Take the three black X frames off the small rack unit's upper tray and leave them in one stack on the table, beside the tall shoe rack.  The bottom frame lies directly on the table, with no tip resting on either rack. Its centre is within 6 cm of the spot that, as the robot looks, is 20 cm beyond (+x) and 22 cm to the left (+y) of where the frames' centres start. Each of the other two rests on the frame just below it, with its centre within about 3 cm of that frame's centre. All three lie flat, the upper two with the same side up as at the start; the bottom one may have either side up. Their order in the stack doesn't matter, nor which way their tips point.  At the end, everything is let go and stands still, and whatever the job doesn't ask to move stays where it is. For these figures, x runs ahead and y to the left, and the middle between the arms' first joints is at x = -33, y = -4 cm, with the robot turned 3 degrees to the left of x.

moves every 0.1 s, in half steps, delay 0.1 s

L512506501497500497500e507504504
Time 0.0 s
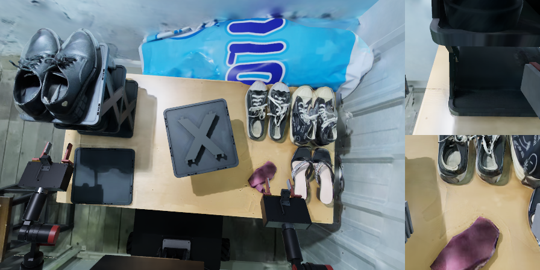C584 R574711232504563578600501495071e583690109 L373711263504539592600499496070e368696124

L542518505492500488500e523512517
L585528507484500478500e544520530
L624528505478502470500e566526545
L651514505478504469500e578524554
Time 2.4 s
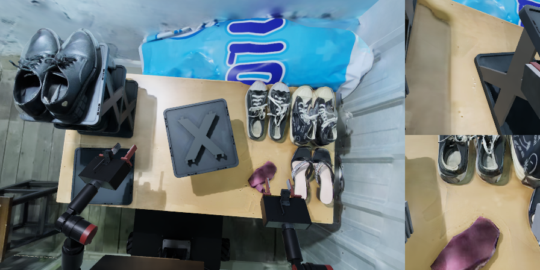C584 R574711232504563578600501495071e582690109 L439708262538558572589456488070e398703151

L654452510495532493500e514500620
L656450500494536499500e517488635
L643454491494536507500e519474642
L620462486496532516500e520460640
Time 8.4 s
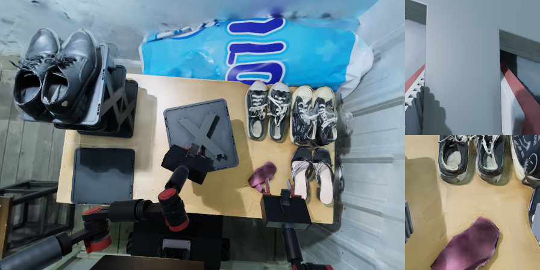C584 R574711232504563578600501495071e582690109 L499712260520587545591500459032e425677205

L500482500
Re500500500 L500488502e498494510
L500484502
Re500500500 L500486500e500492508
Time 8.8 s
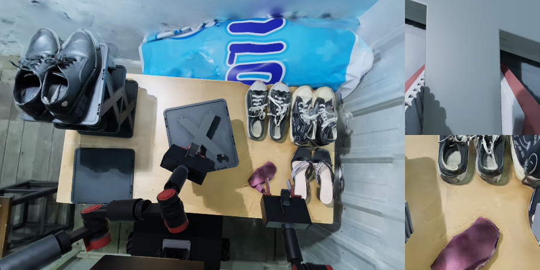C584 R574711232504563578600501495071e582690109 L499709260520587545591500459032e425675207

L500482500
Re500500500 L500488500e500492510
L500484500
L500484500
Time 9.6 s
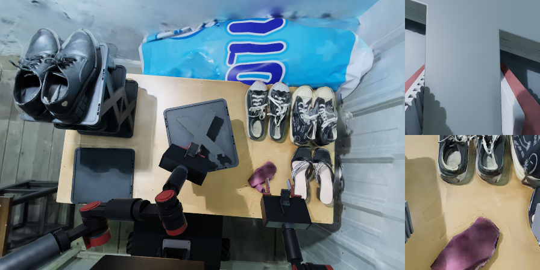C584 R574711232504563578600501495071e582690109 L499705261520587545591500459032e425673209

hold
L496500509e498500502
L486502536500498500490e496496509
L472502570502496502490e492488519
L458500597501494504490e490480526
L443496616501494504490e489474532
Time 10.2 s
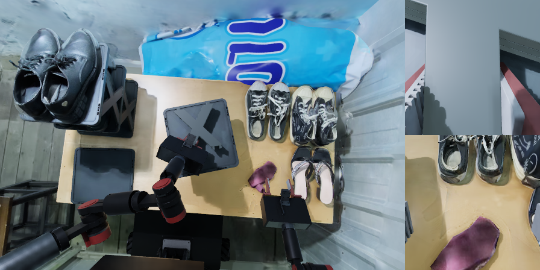C584 R574711232504563578600501495071e582690109 L495705270518587545592501461032e424671212

L432494628501496504490e484472535
L423494632e483466539
L418492627500496500490e481464537
L418490617e484462535
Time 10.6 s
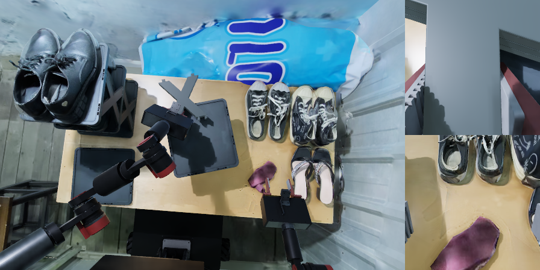C584 R574711232504563578600501495071e582690109 L480705297515588545593504463032e421665219

L423490604e484460533
L431490587501500496490e485462529
L443490571499502494490e488466524
L457492554499502494490e492468519
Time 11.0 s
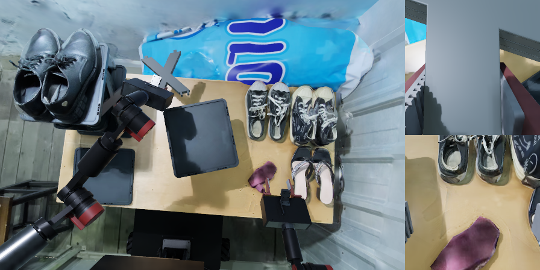C584 R574711232504563578600501495071e582690109 L465704317516588545593502463032e418658225

L473490537e493476513
L485494521501500496490e496486507
L494496509e498496502
hold
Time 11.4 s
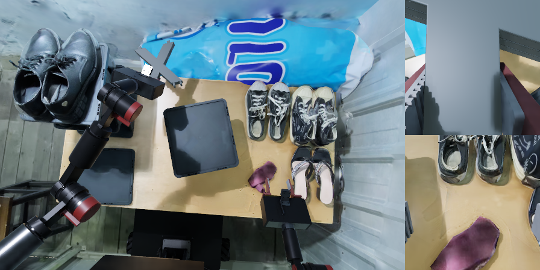C584 R574711232504563578600501495071e582690109 L460703324519587545593499462032e417653228

hold
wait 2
L498514502e498502500
L497548505e497512497
L494592507502498502490e493522494
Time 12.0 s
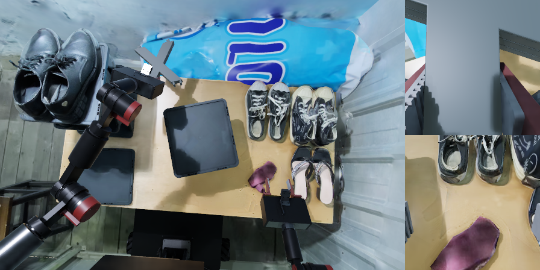C584 R574711232504563578600501495071e582690109 L460705325519587546593499462032e416654227

L491628502e490532492
L488648491e486536489
L488650481e487538487
L490638471e489534487
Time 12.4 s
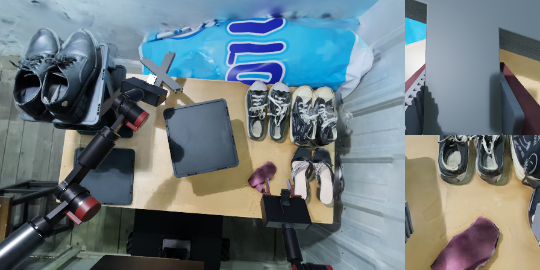C584 R574711232504563578600501495071e582690109 L458731324518587546593501463032e414660226

L491608469498502500490e490528488
L495566478e494516492
L497524493e497506497
hold
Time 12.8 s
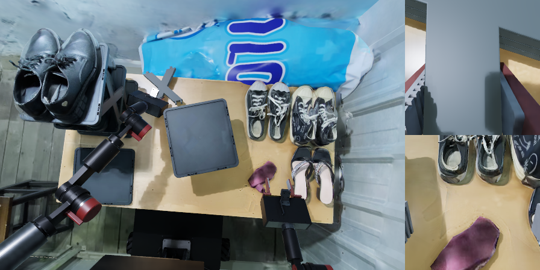C584 R574711232504563578600501495071e582690109 L456751319518588545593500462032e412665224

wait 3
L500504498
L500508498
L500508498
L498506498e497510495
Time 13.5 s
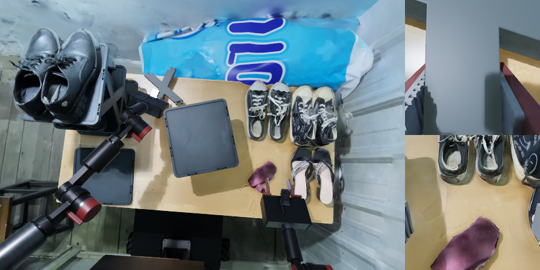C584 R574711232504563578600501495071e582690109 L456752318518587545593500462032e412665224

L498506498
L498508498
L499510496
L500508498
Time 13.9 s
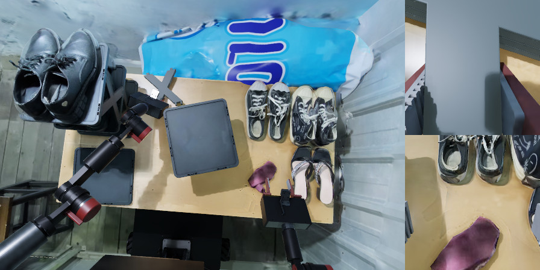C584 R574711232504563578600501495071e582690109 L456754318518587545593500462032e412666224

L500508498
L500506498e497508495
L500506498e497510495
L499506496
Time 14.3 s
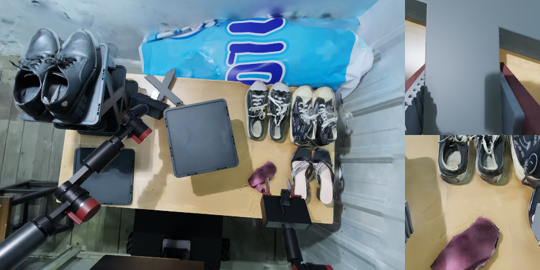C584 R574711232504563578600501495071e582690109 L456755318518587545593500462032e411666224

L498504498e501508494
hold
hold
hold
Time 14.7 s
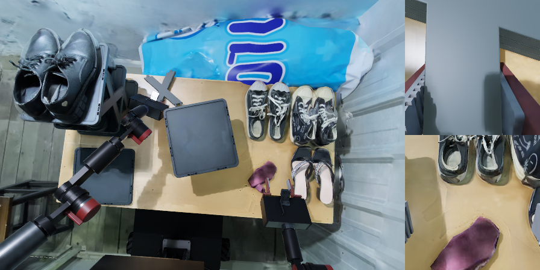C584 R574711232504563578600501495071e582690109 L455757317518588545593500463032e411667224

L500500500500502500521
L500498500500502500521
L500500500500500500518
L500500500500500500506
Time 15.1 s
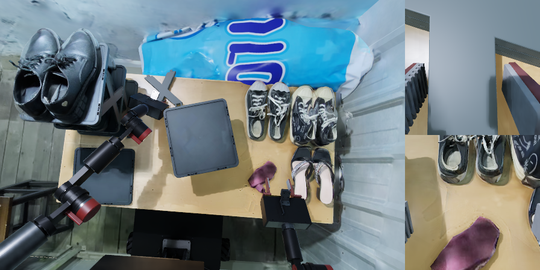C584 R574711232504563578600501495071e582690109 L456755318519587546592500462049e411667224

hold
hold
hold
L500490500
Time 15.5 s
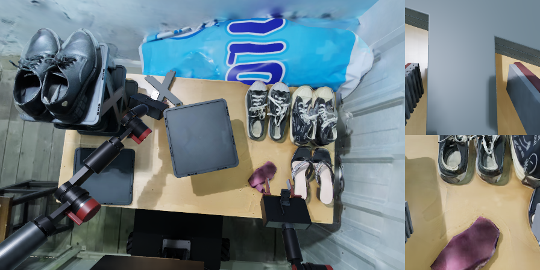C584 R574711232504563578600501495071e582690109 L456755318519587545592500462052e411667224

L500476500
L500472498
L500474498
L498476498
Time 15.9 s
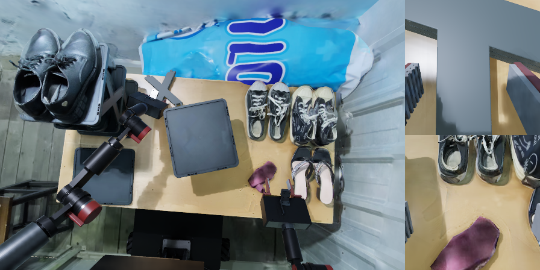C584 R574711232504563578600501495071e582690109 L456751318519587545592500462052e411670222

L500474498
L501474504
L502474509
L504474511
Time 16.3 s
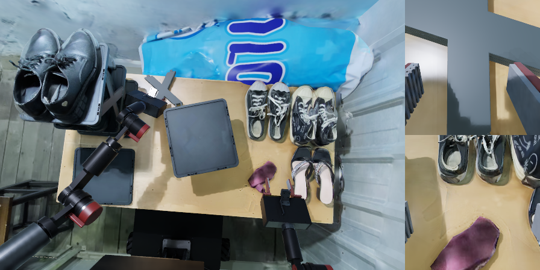C584 R574711232504563578600501495071e582690109 L455746318518587545592500462052e411671221

L504474511
L503472513
L503474513
L503474513
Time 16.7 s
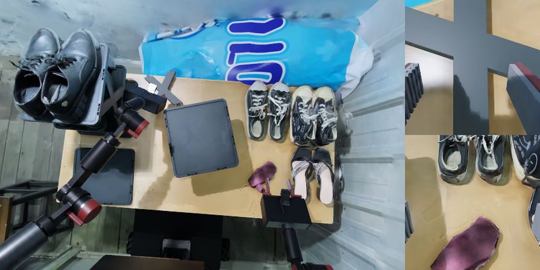C584 R574711232504563578600501495071e582690109 L456740321518587545593500462052e411668223

L504480509
L502490502e492500506
Le491504504
hold
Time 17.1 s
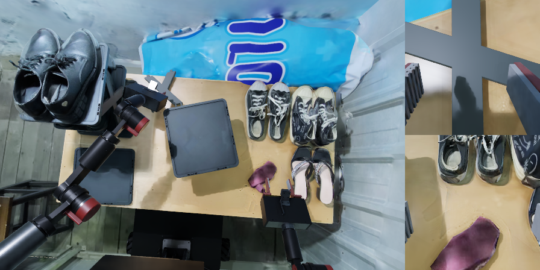C584 R574711232504563578600501495071e582690109 L458736322519587545592500461052e411665225

hold
hold
hold
hold
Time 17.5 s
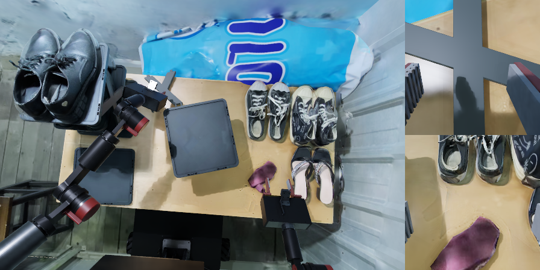C584 R574711232504563578600501495071e582690109 L457736322519587546592500461052e411665225

hold
hold
hold
hold
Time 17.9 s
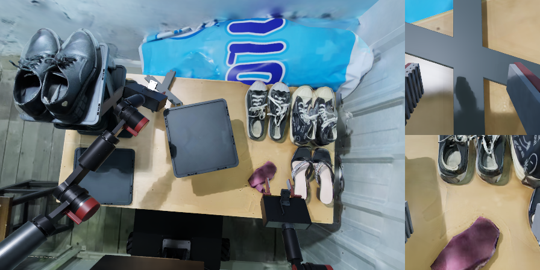C584 R574711232504563578600501495071e582690109 L457736322519587546592500461052e411665225

hold
hold
hold
hold
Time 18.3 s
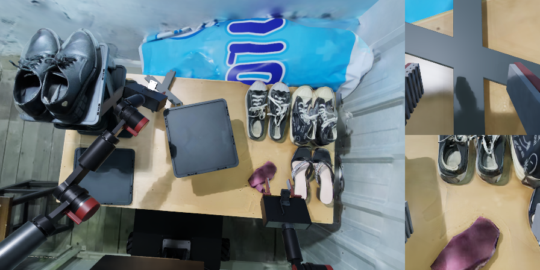C584 R574711232504563578600501495071e582690109 L457736322519587546592500461052e411665225

done
